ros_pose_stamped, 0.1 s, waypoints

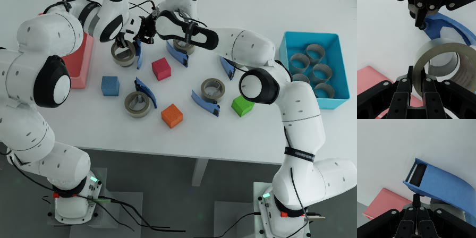R 607 239 74, -4 65 -76, -85 -43 -32, 0. L 560 304 99, 17 14 -98, -79 -57 -22, 14. Camera -246 -4 1195, 40 2 -92, 8 -100 1
right_pose: {position: {x: 0.6072, y: 0.2394, z: 0.0737}, orientation: {x: -0.825, y: 0.448, z: 0.183, w: 0.293}}
right_gripper: {position: 0.0004}
left_pose: {position: {x: 0.5595, y: 0.3040, z: 0.0995}, orientation: {x: -0.885, y: 0.452, z: -0.042, w: 0.102}}
left_gripper: {position: 0.0136}

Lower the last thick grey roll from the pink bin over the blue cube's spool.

right_pose: {position: {x: 0.6087, y: 0.2382, z: 0.0662}, orientation: {x: -0.827, y: 0.446, z: 0.178, w: 0.291}}
left_pose: {position: {x: 0.5675, y: 0.3040, z: 0.0873}, orientation: {x: -0.885, y: 0.453, z: -0.046, w: 0.093}}
left_gripper: {position: 0.0000}
